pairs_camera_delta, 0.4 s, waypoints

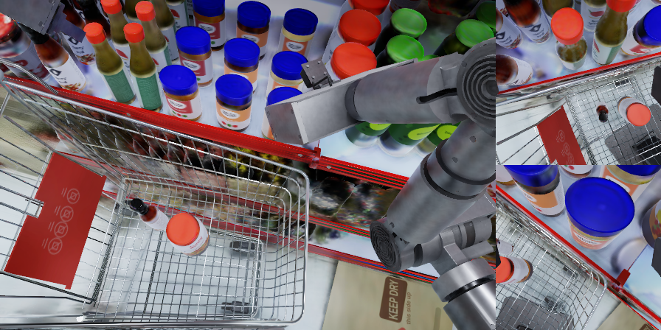R 75 -84 484, -27 -12 96, 91 -36 21, 79. L -264 -194 439, 16 1 99, 88 46 -14, 80. Camera 562, 6 -43 -90

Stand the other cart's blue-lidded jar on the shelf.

done
